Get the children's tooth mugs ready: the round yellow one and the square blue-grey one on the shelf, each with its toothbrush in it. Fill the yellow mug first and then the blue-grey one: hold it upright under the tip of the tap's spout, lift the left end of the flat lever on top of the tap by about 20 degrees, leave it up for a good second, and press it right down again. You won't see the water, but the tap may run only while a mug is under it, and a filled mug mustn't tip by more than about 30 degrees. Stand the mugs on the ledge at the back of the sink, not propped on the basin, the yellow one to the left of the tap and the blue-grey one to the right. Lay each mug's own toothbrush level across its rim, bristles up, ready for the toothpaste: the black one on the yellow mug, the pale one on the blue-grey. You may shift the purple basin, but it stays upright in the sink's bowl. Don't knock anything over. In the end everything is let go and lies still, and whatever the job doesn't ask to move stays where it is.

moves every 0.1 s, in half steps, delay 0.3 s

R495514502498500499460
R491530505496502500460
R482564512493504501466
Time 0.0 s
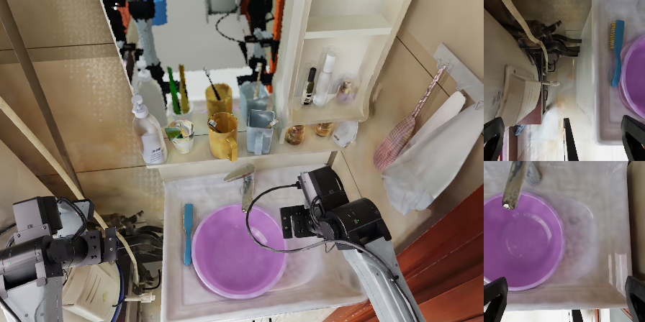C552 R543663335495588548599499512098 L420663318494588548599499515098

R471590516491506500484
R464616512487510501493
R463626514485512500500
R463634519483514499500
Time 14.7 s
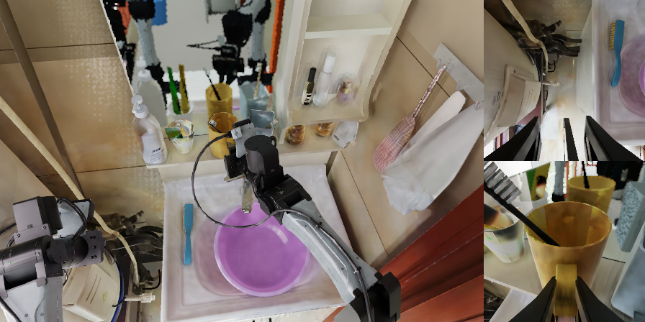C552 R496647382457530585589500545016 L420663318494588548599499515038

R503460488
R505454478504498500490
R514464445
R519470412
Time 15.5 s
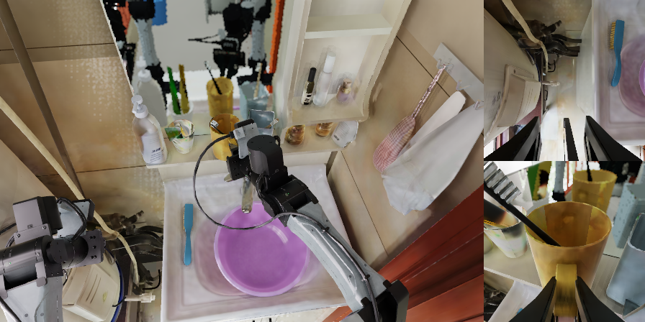C552 R498643376457531585589500546016 L420663318494588548599499515038

R537576398493518497490 L555522538513484471500
R538604414491522496490 L586528553518478455500
R553618436491526496490 L611532560522470442500
R568618449493530497490 L619530562524464432500
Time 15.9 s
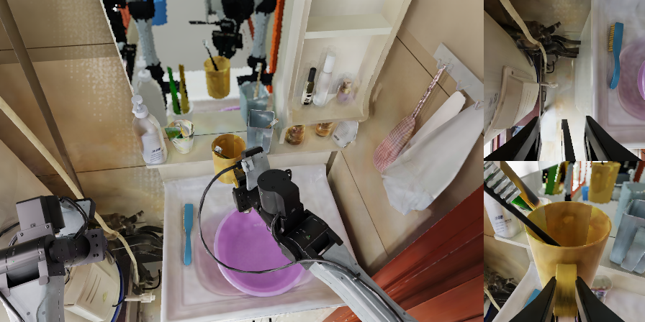C552 R502642354455529585588500547016 L421664320495587549599496517038

R595604468495530498490 L623532559522460427500
R612592480494528499490 L623534557519458423500
R614590490496524500490 L622536556517458422500
R611596497496522498490 L618538555515458421500
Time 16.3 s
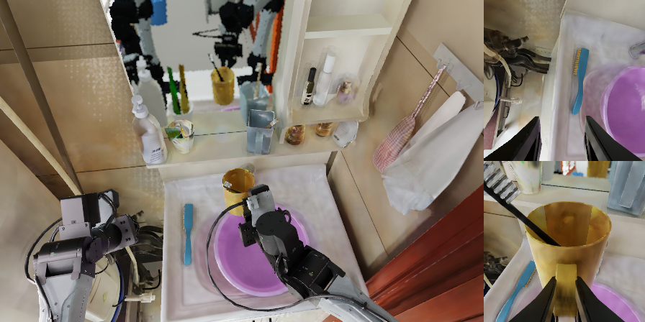C552 R508662343464536586592499539016 L437671333509578562593471524038

R579616496495512498490 L612540554513458422500
R552632492493504497490 L605544555510456423500
R524644491494498495490 L599554562507456426500
R510648491494494495490 L596566565504456427500
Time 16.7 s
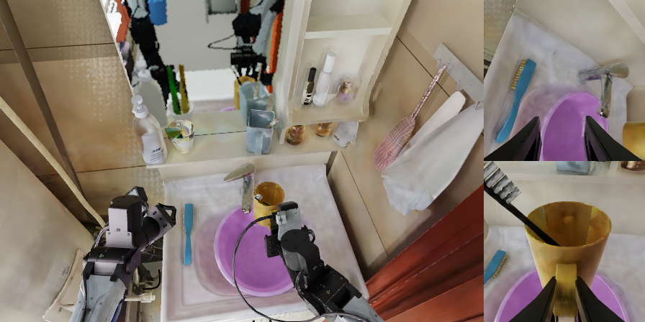C552 R527675342478536591597501524016 L458676347524560577571436528038

R504652491494494493490 L589566566504458432500
R504662491491496491490 L580564566504460436500
R495642491490496489490 L556556566500466452500
R487622494489498486490 L535548564495474467500
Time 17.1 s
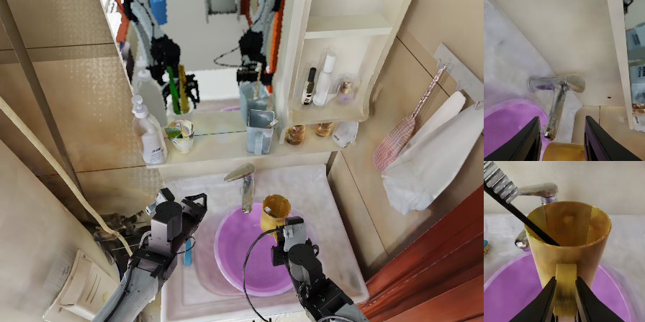C552 R531692343479534591598503522016 L476680358530540587542413526038

R473580497492498488490 L520520573498482479500
R465556500495498487490 L521486581507488485500
R464526506499502488490 L521478571509494491500
R460502517503504493490 L515484559507496494500
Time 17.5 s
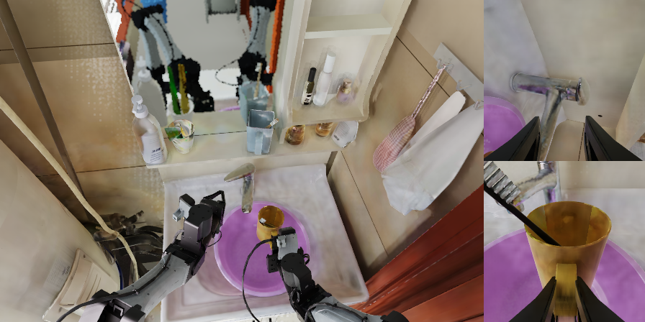C552 R528714345477536591597502523016 L489693369524533591513406531038

R454486525507506494490 L510486551506498496500
R454488524507506494490 L511486549506498496500
R463490519505506494490 L508486545504498495500
R474494515504506495490 L505488542
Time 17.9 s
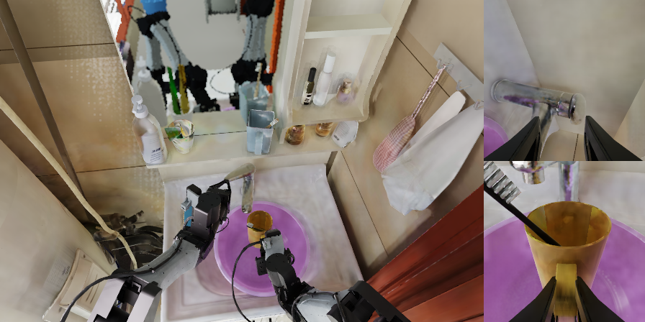C552 R520720346477540589596497526016 L493694379523531592509405529038

R487494510503506497490 L500488530
R498498504502506496490 L497490521
R503496499503506497490 L496492514
R503496499 L497492512
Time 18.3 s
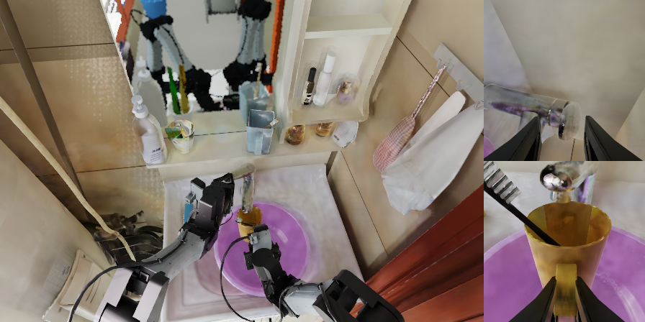C552 R513719350478539590596495526016 L495693385523529593508404528038

L497494512
R503496499 L497494512
L498496510
L499498506
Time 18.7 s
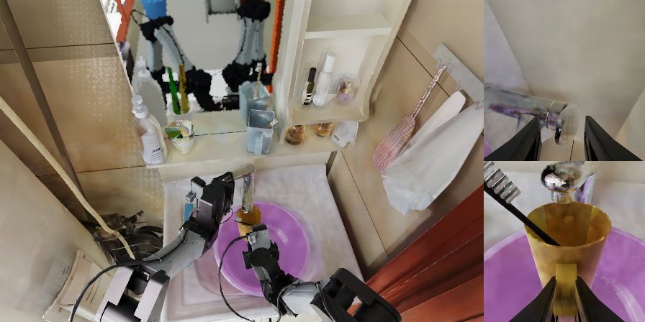C552 R513719350479538590597494525016 L495693386523529593508404528038

hold
hold
hold
hold
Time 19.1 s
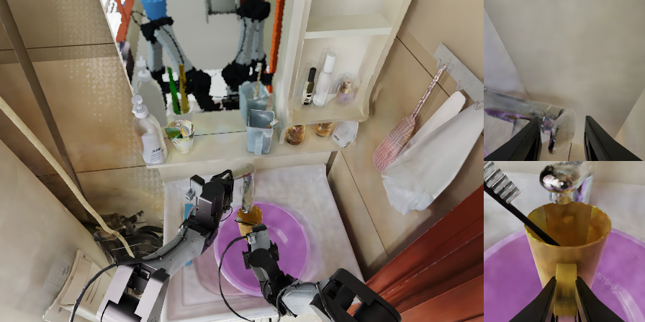C552 R513719350481538590597493524016 L494692387522528593507404527038

L500488500
L499476502
L501464503
L503454503
L505448502
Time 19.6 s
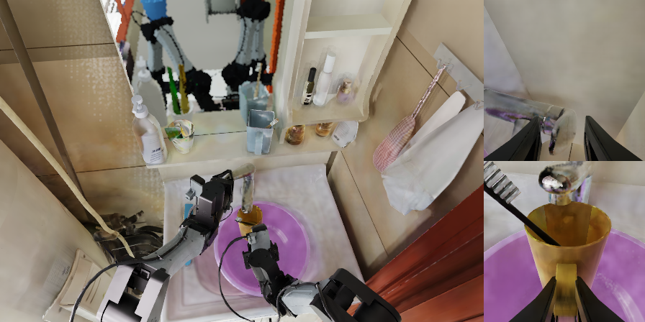C552 R513719350481538591597493523016 L494692387522529593507404528038

L505444502
L506446501507500499500
L508444501508500497500
L508444501511500496500
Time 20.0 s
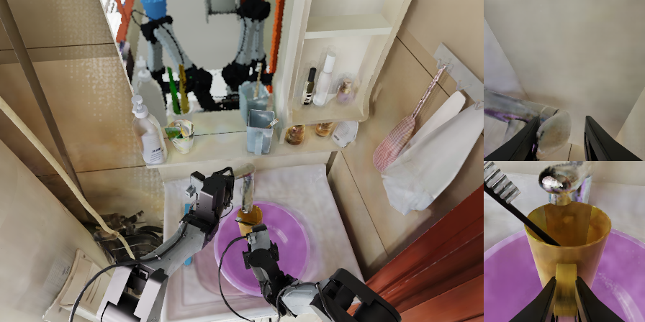C552 R513719350481538591597493523016 L494690389522532592508405531038

L509444500512500497500
L507446499512502497500
L507448499513502495500
L509446500513502495500
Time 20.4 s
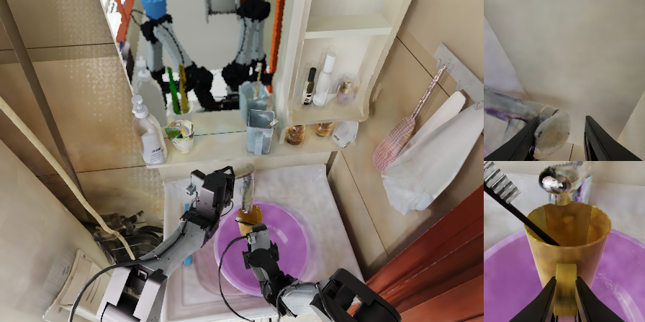C552 R513719350481538591597493523016 L495690389522534591509406533038

L507448499512500497500
L507448499511500496500
L503454499511500496500
L501460498510500498500
L499466497508500497500
L500470496505500498500
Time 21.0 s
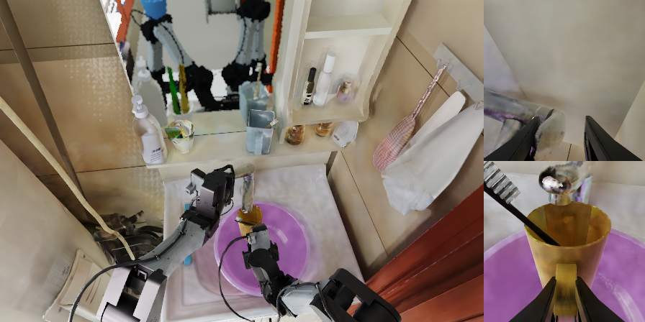C552 R513719350481538591597493523016 L495688389522533592509406532038

L499478497
L501486498
hold
L501506498
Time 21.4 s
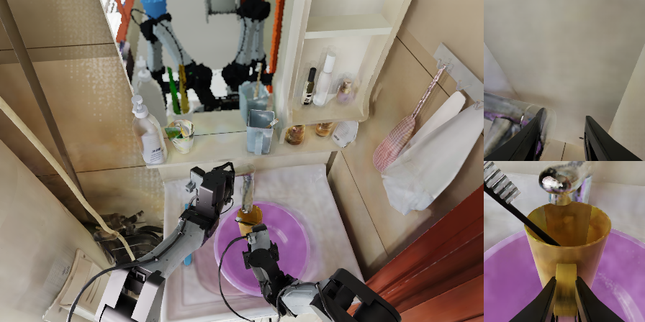C552 R513719350481538591597493523016 L495685389522530593508405529038

L500506500
L500506500
L501506498
L501506498
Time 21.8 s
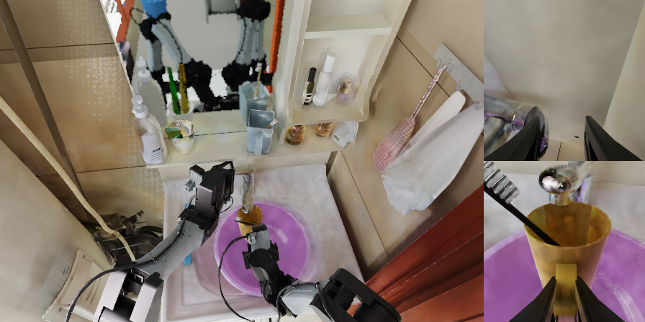C552 R513719350481538591597493523016 L495683389523529593507404528038

L500506500
L500506500
L500506500
L500506500
L500506500
L500506500
L500516500
L500528500
L501542498
L501560498
L495580496
L494594495491500505500
L492606494489500506500
L492618492486500507500
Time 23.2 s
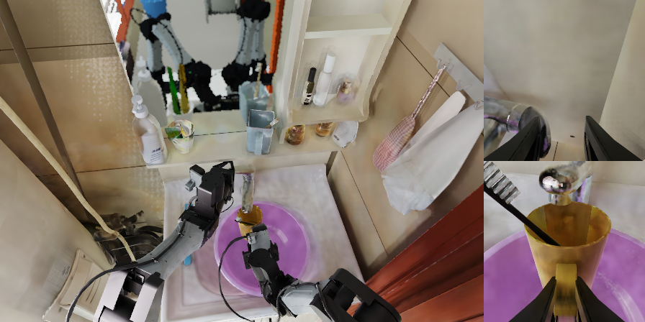C552 R513719350481538591597493523016 L495681389523524594505403524038

L492628494483500508500
L492640494478500510500
L492646494477500512500
L490644493478500510500
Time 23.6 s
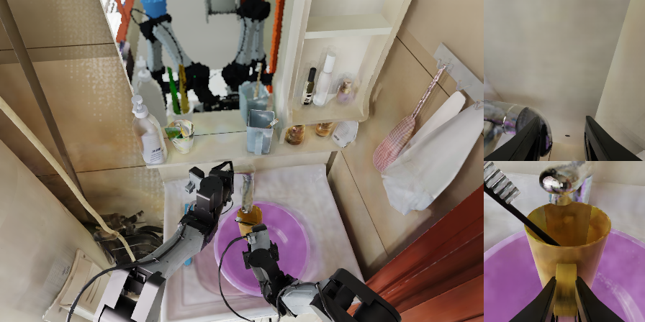C552 R513719350481538591597493523016 L495681389523518595503402518038

L492630494478500510500
L492620494478500510500
L492610494478500510500
L492608494480500511500
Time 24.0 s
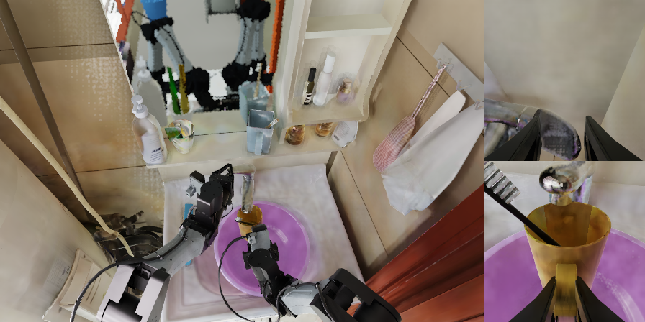C552 R513719350481538591597493523016 L495686389523518596503402518038

L492608494480500511500
L492608494480500511500
L492582494479502508500
L497546492482502507500
L500502480489504504500
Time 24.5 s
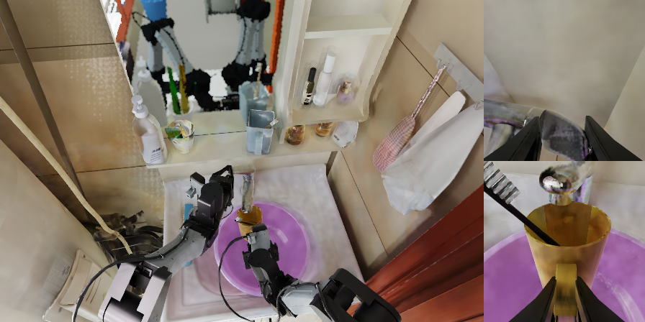C552 R513719350481538591597493523016 L494689389522519596503402519038

L498470471
L490462448
L483460429
L486458428
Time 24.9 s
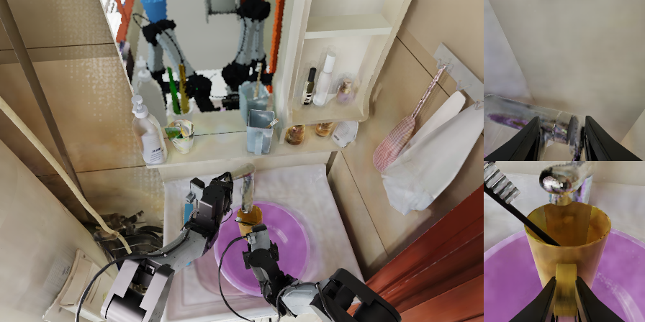C552 R513719350481538591597493523016 L493696388520528594507404527038

L492454435503504497500
L501456459506504496500
L503456479507502494500
L505462489507502494500
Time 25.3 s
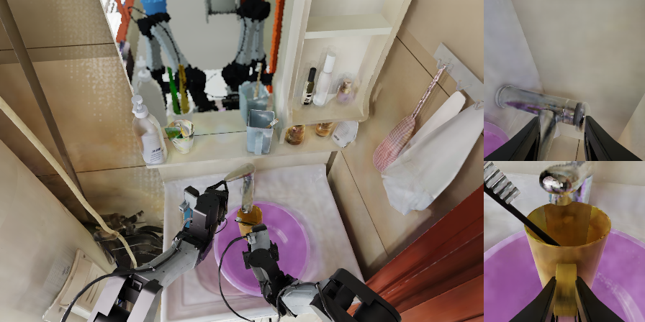C552 R513719350481538591597493523016 L490696378521532593509405530038

L506462492506502496500
L506462492507502494500
L506460492509502495500
L505464494507502494500
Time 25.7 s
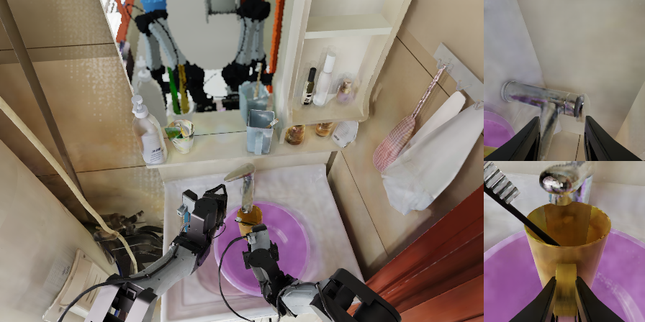C552 R513719350481538591597493523016 L489695375521532592509405531038

L503476497
L503490499
hold
hold
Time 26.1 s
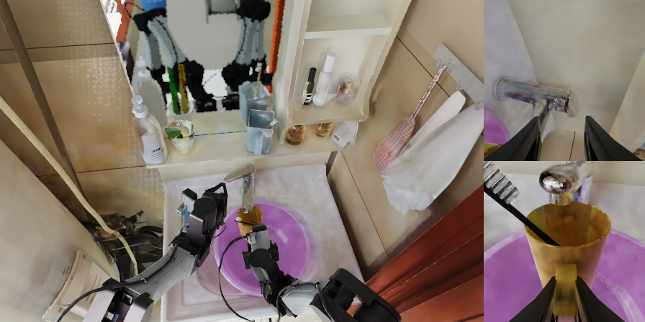C552 R513719350481538591597493523016 L490691374522529593508404528038

R507500485499498502490 L490500493503504503500
R515502472498498504490 L479500488506510507500
R526504450497496507490 L452498474512522516500
R536508435494496508490 L430496466517532525500
R535498432494496508490 L408496457522542534500
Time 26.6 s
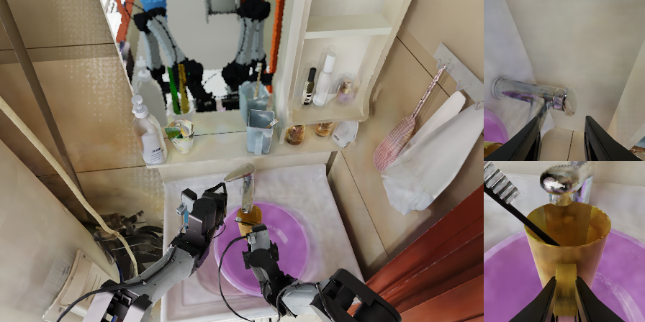C552 R513718349480537591597493524016 L490690373523528593508404527038

R533486436497496507490 L411498449524552539500
R521452452499498506490 L417500441527558543500
R512426468 L424500435529564543500
R498402484505504504490 L427498433531568544500
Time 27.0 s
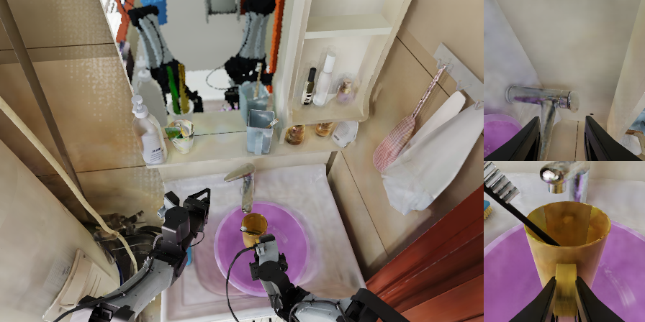C552 R518716340476537590596497527016 L476690367532524592519404518038

R483372499511506509490 L429498429531570544500
R457388503513508510490 L441500430530566540500
R439416504512510508490 L450490436534564537500
R418460503508514501490 L468476455535552529500
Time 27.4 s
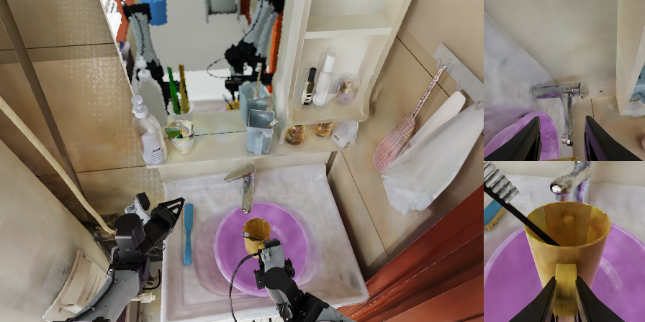C552 R518707333473540588595497531016 L458690359549523584539408502038

R410490506505518498490 L476464474538542523500
R406504515505520498490 L491468490530528516500
R407502527508520501490 L495478498522518510500
R424510554511520505490 L494486504515510507500
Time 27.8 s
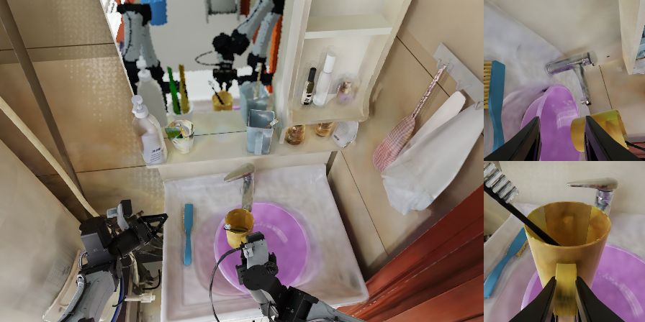C552 R504694332470534589595499533016 L448692350565526571549414486038

R438522575512520503490 L490490507509506504500
R461540597508518497490 L488492508507502503500
R481550612508516492490 L487492510505502502500
R492550610508512492490 L490498509
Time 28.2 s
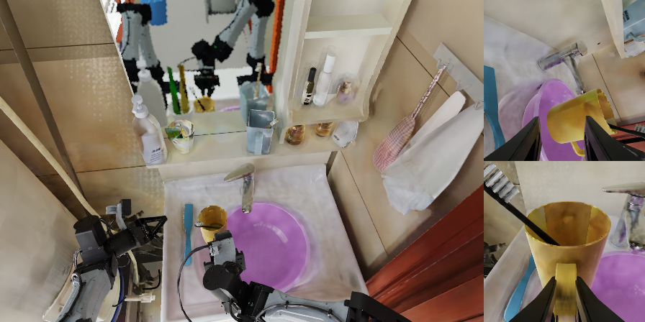C552 R485696336472530591596501529016 L449690348571523567551418474038

R488550600506506492490 L493502506
R483552587507500490490 L497506503
R480550579508498492490 L497504501
R485552568508498492490
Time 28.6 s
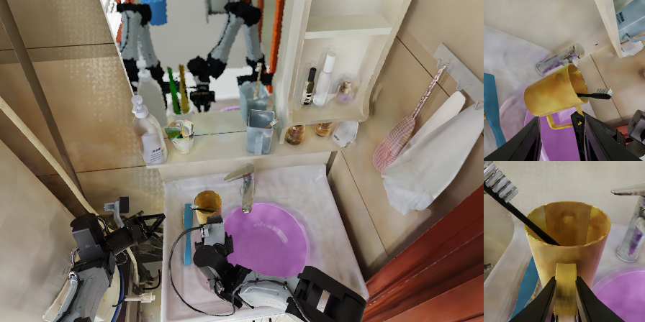C552 R480702353480525595598502521016 L448688349571521567552420471038

R489554559504498495490
R496550544503498497490
R500546535502498501490
R501532522
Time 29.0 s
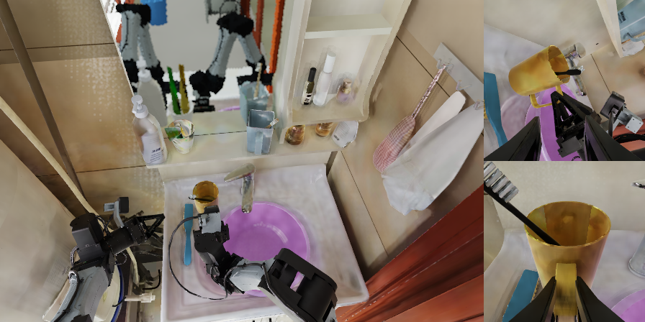C552 R477708365480519596598501520016 L447689349571522567552420471038

R502524516
R501514512
R504512511
R504514511
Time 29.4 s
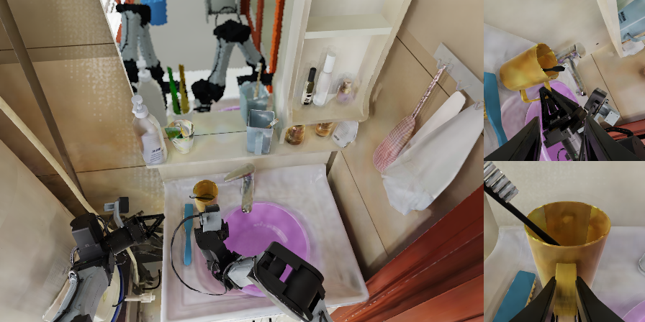C552 R476713369478517596598503521016 L447689349571522567552419471038

R506514511
R505514509
R504508506
R501504503
hold
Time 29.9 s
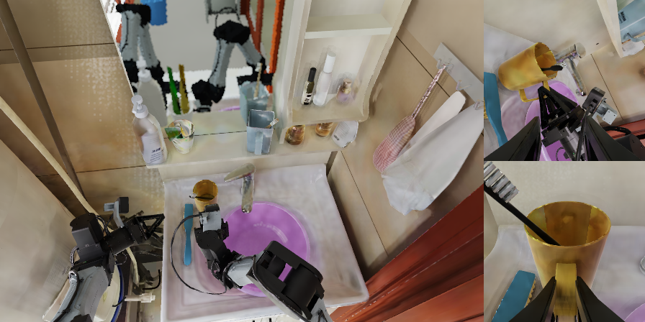C552 R476714370478517596598502522016 L447689349571522567552419471038

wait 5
R499504502
R498510505499500497490
R498514505
R499512506
R501508503
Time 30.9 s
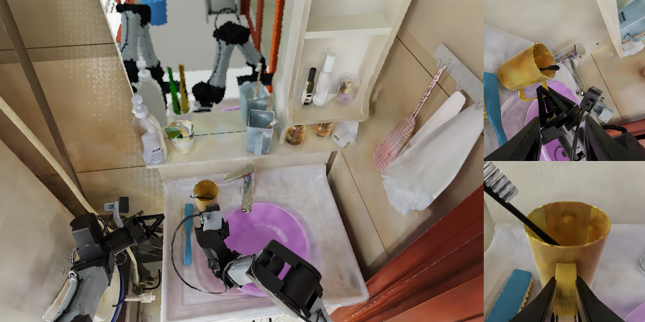C552 R477715370479518596598502521016 L447689349571522567552419471038

R499502502
hold
hold
hold
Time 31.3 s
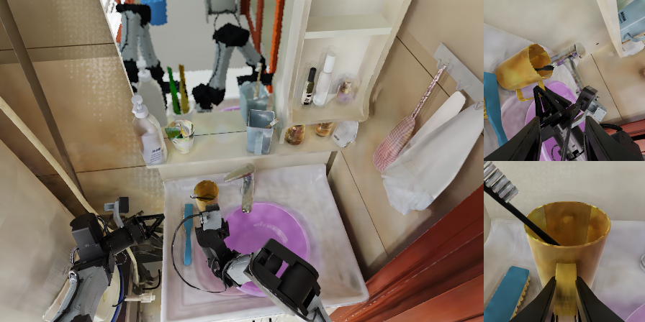C552 R477717371479519596598500521016 L447689349571522567552419471038

hold
R498500499500500500529 L500500500500500500488
R500500500500500500529 L500500500500500500488
R500502500499500497520 L500500500500500500495
R501506498
R501506498
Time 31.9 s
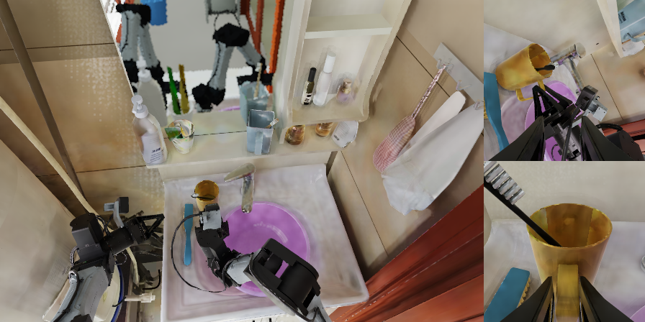C552 R476717372479518596598501521032 L447689349571522567552419471029

R501506498
R501504498
hold
R505496485
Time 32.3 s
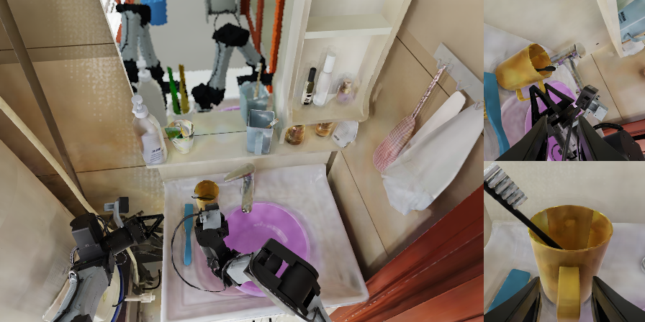C552 R476716372479518596598501521043 L447689349571522567552419471026

R506490472
R514478449
R522464431
R526430417
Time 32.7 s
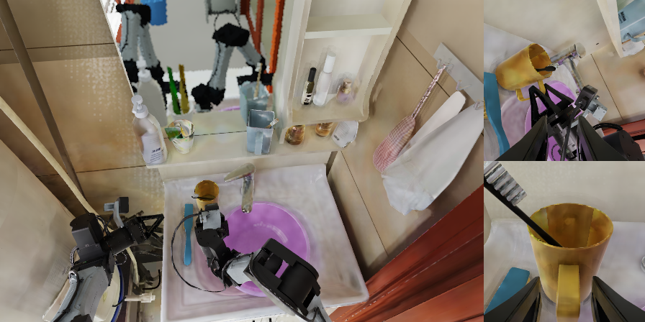C552 R476717371479519596598500521043 L447689349571522567552419471026

R532410414504504506500
R549392423501504507500 L505502502499492502500
R564382434499502506500 L511504505500486504500
R574370447497502507500 L524510511500468509500
